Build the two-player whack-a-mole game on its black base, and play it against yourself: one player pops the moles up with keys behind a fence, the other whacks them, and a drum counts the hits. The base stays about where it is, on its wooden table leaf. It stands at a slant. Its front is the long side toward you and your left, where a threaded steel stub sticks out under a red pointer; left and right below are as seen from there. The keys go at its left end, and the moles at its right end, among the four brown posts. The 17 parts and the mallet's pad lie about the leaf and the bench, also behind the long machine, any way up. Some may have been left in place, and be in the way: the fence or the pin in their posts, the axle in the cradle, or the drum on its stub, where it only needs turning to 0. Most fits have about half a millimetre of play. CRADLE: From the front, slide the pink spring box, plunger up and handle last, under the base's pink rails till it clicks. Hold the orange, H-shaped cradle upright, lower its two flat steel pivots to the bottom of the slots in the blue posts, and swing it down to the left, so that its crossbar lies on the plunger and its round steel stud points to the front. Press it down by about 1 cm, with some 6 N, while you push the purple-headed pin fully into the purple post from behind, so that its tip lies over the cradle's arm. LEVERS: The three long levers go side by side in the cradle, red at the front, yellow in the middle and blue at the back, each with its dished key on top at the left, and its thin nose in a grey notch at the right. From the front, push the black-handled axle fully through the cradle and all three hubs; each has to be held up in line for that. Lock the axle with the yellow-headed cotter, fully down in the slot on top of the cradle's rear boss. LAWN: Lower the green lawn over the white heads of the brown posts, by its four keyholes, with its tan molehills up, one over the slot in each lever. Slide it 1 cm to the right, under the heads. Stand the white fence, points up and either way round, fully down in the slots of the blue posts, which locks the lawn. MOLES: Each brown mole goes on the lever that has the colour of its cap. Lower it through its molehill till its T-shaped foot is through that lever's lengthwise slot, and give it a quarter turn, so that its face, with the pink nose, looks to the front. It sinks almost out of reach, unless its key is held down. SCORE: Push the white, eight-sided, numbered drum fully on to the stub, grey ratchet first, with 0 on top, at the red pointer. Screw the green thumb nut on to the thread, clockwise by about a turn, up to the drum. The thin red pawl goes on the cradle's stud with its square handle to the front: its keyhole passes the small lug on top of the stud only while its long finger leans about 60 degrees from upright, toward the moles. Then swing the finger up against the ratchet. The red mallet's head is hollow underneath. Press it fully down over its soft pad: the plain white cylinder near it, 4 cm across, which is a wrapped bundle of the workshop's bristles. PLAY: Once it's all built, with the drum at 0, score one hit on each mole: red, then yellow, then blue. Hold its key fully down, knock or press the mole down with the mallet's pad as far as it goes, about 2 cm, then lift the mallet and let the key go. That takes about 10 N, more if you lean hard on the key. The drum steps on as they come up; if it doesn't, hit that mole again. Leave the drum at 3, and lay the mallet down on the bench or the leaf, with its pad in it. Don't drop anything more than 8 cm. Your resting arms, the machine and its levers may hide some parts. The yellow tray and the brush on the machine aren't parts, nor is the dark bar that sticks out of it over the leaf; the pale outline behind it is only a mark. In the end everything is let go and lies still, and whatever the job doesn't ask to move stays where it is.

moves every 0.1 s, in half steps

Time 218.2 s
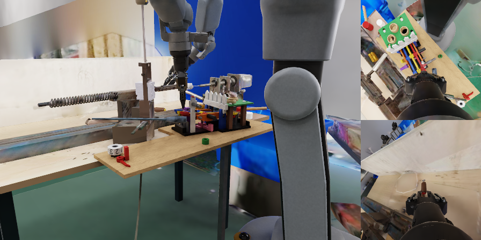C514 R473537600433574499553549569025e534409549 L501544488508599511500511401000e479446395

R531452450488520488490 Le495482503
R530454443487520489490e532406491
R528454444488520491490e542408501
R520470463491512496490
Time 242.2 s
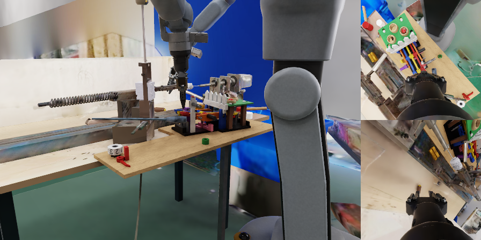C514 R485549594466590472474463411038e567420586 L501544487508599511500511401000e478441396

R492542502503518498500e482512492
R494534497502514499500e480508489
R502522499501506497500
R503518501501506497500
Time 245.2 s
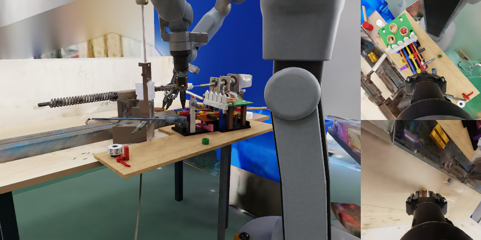C514 R480568592463591481458466416038e558432581 L501544487508599511500511401000e478441396

R488510495e483508487
R493510495
R497504499500500500462
R497500499500500500462
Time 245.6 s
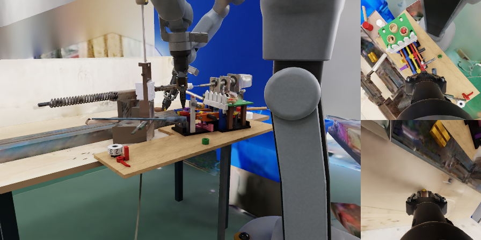C514 R480570591463591481458466416027e557433580 L501544487508599511500511401000e478441396

R497498499500498500472
R497498499500498500476
R497498499500500500476
R496500498500500500476
R496500498
R496500498
hold
hold
R498498497
R498498497
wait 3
R497478499 L498504513503502501500
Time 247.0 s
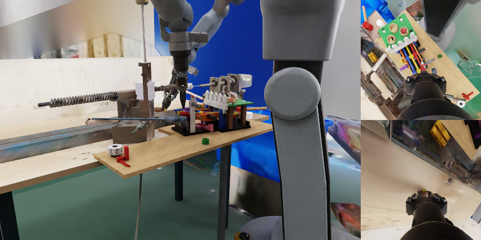C514 R479569591464591481458466416025e557432580 L501544488507599512500512401000e478441397

R497456499 L498506524
R501434497491508501490 L498508529
R512428493484516500490 L497506530
R510450494487512501490 L497504523
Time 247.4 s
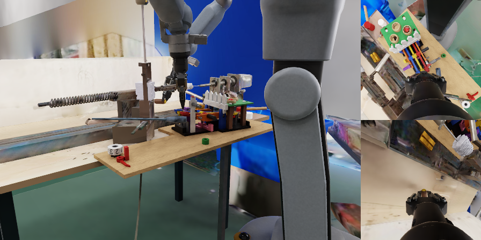C514 R480557590463590478453461421025e561423583 L501545492507599512499512401000e477442400

R512450484484514500490 L498502513
R521442476477518500490 L500500504
R519446484481516499490 L500500504
R521450481481516499490e531460510
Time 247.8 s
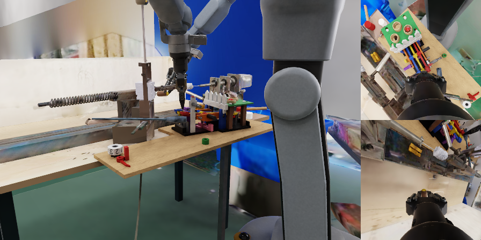C514 R484547586460587470444451433025e568417586 L501545493507599512499512401000e477442401

R527446470479518500490e539456512
R528456481484514500490
R533458476481516499490
R537452469478520499490
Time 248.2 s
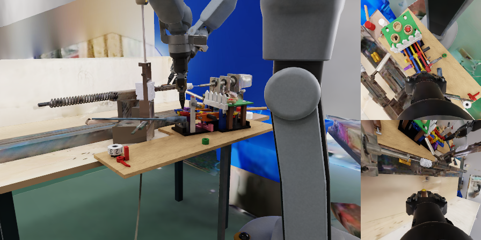C514 R488539580456583465438444445025e575410588 L501545493507599512499512401000e477442401

R534458475483516498490
R533460469481514499490
R538454466477518500490
R536462474481516499490
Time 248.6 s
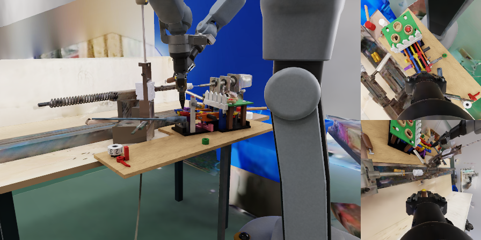C514 R495530574452578459432438462025e587405591 L501545493507599512499512401000e477442402

R537462469481516499490
R540456465478518499490
R535468473483514498490
R536468470481516499490
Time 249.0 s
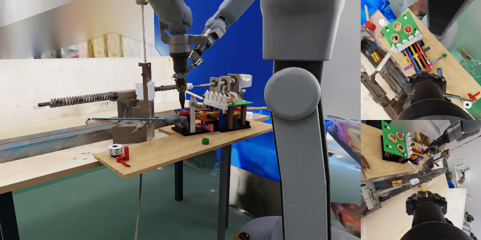C514 R503521567447572455427434480025e600402592 L501545493507599512499512401000e477442402

R543462466477522500490
R535474473481514499490
R532474467481514499490
R538466466475522501490
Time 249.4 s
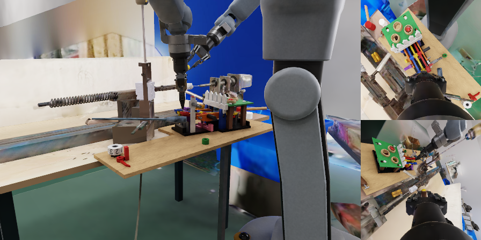C514 R508516562442566452426433497025e611401593 L501545493507599512499512401000e477442402

R549470457471524498490
R548472456471524498490e613540495
R542474457470524501490e612550490
R539478456469526502490
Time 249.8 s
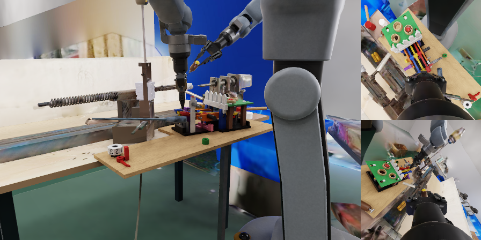C514 R519510552433556451427437527025e633407591 L501545493507599512499512401000e477442402

R535486461472526500490
R533488462472524500490
R534496464471524498490
R534502464471524498490
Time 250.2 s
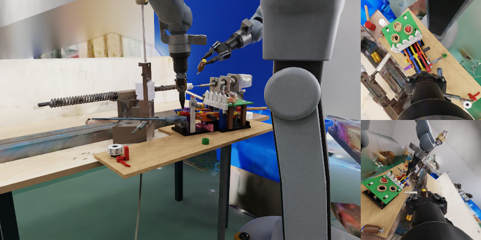C514 R525507544424546454435445552025e639406589 L501545493507599512499512401000e477442402

R533506462469524499490e511508498
R532510463469524499490
R530512464471524498490
R530514464471524498490
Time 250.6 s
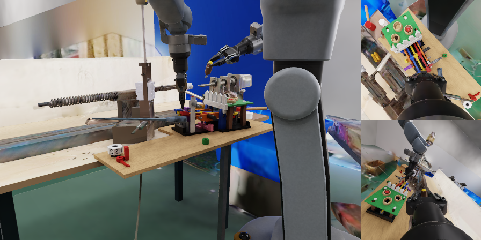C514 R530508538417538459445458573025e640409589 L501545493507599512499512401000e477442402

R532516460469526499490
R534520459469526499490
R535520457468524498490
R535520457468524498490
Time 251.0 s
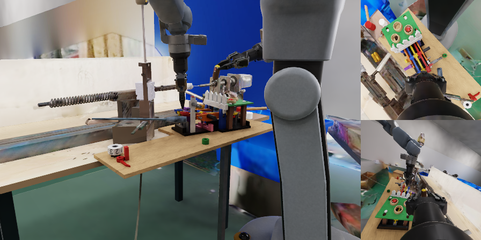C514 R536511530410531468460475588025e644419590 L501545493507599512499512401000e477442402

R539518452471526498490
R542520450471526498490
R528514468480514498490
R523512475486512499490
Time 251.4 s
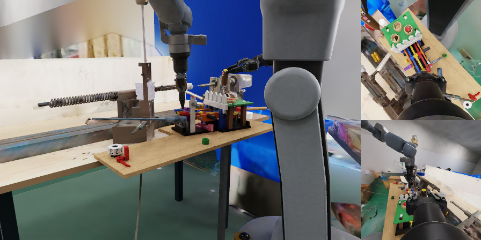C514 R542514522407527476473491596025e649429588 L501545493507599512499512401000e477442402

R523510475487512501490
R526514469485512497490
R520510479490510499490
R513506486493506500490
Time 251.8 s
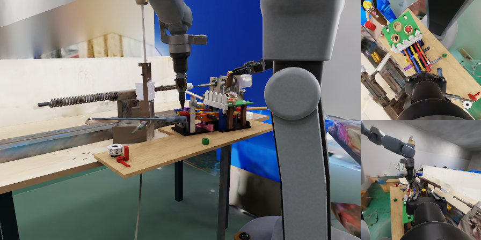C514 R545515518405526481480498598025e653436586 L501545493507599512499512401000e477442402

R510508489495506499490
R510508489496506500490
R512510488495504499490
R512512493495504499490
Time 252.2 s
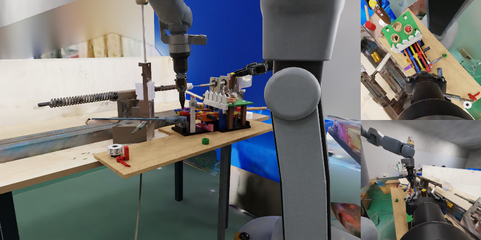C514 R547516516405525483482502598025e655439584 L501545493507599512499512401000e477442402

R509510492496504500490
R511510491496504500490
R509506495
R505504497
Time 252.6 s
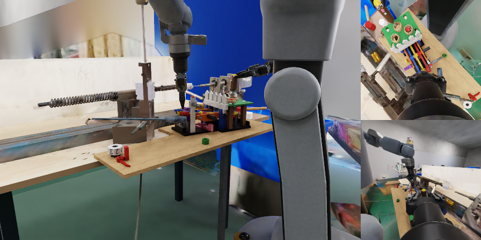C514 R548517514405525483484504599025e656442583 L501545493507599512499512401000e477442402

hold
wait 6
R498514501501502497490
R498526501
R498532501500502496490
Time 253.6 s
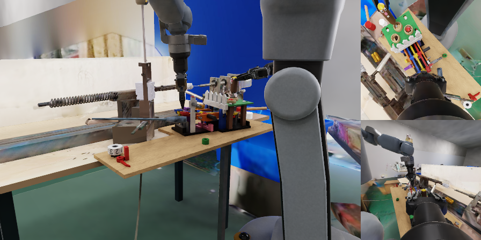C514 R548520514405526485485504599025e657444582 L501545493507599512499512401000e477442402

R499534503
R498524501
R498518501
R498512501
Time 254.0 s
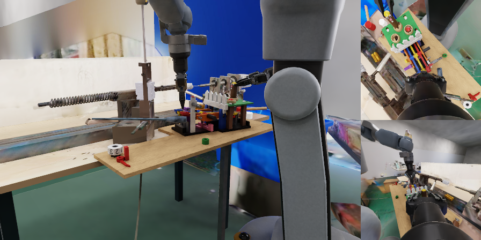C514 R548525514405527485486504599025e659448580 L501545493507599512499512401000e477442402

R498512501
R500514500
R500514500
R499522503
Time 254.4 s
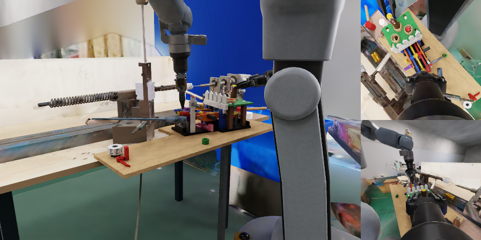C514 R548528514405527485486505599025e660450579 L501545493507599512499512401000e477442402

R499526503
R499522503
R500520504
R499518503
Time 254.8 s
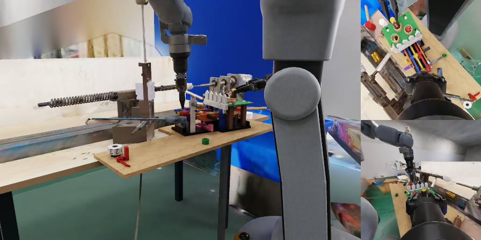C514 R548531514405527485486505599025e661453577 L501545493507599512499512401000e477442402

R500518504
R500518504
R501516502e512506488
R501514502e512504488
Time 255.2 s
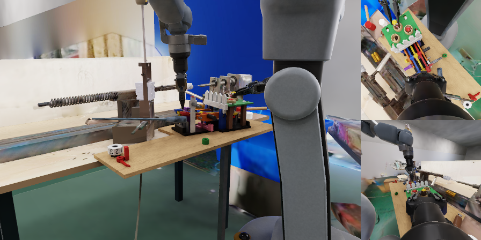C514 R548534514405527485486505599025e662455575 L501545493507599512499512401000e477442402

R499512503
R499512503
R500508504
R502508503
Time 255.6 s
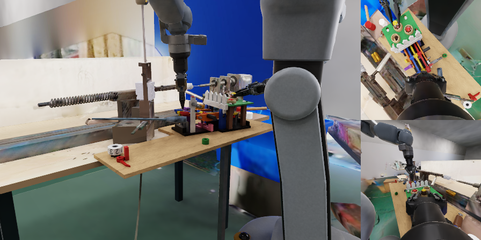C514 R548535514405526485486505599025e662456574 L501545493507599512499512401000e477442402

R502508503
R500508504
R500506504
R502508503
R502508503
R500506504
R500506504
R502508503
R502508503
R500506504
R500506504
R502510503
R502512503502500496490
R502514503
R502514503
R502514503
R502512503
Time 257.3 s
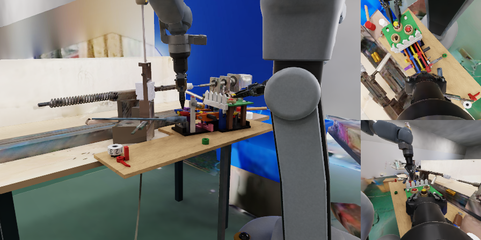C514 R548536514405527486486505599025e663457574 L501545493507599512499512401000e477442402

R501506502
R501506502
R501506502
R501506502
R501506502
R501506502
R502506503
R502506503
R502504503
R502504503
R501504502
R501504502500500500515
R502504503500500500515
R502504503499500498513
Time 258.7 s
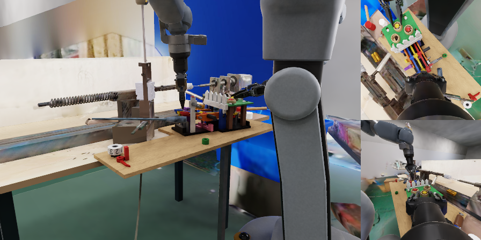C514 R548536513405527484485505599035e663457574 L501545493507599512499512401000e477442402

R501506506501500497505
R501506509
R501506509
R501506509
R502506508
R502506508
R516502512 L499514498
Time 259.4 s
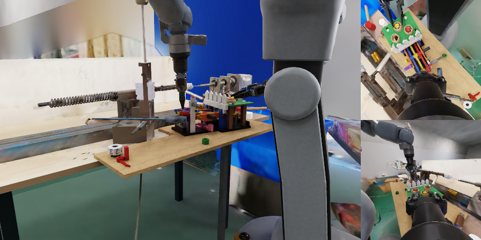C514 R548536513405527484485505599037e662456574 L501545494507599512499513401000e477442402

R530498512 L499530498
R538494510 L500540496
R536486502 L500540496
R529480502507488496500 L500524496
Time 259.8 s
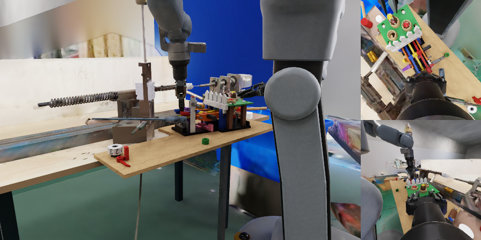C514 R555536516406530484485503599038e661450577 L500552494507599513499513401000e477445403

R523474500514474492500 L500510496
R512468500516466491500 L501504497
R506468499516468491500 L501504497
R499468498517468490507 L501502497
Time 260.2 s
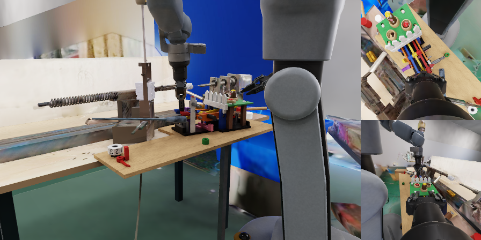C514 R560533516414541469463494593039e651433586 L500552494507599513499513401000e477445403

R497470495516468488507 L501502497
R494470497517468490505 L501504497
R493472495517468490500 L501504497
R492476493516468488500 L501502497
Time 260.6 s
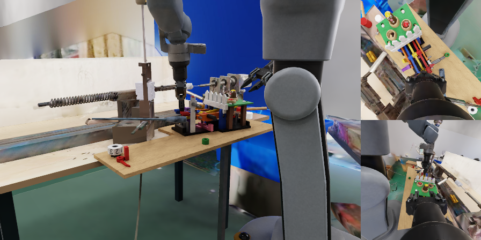C514 R561531517428554457442488581044e640416591 L500552494507599513499513401000e477445403

R489476493516468488500 L501502497
R489476493516468488500e440428500 L501504497
R489478493517468490500e442432497 L501504497
R491484489516468488500 L501502497
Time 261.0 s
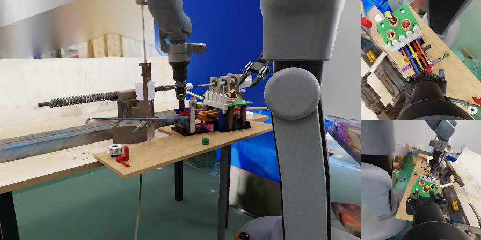C514 R561529517445567451425485564044e630402591 L500552494507599513499513401000e477445403

R489486490516468488500 L501502497
R485484490517468490500 L501504497
R485486490517468490500 L501504497
R485488490517468490500 L501502497
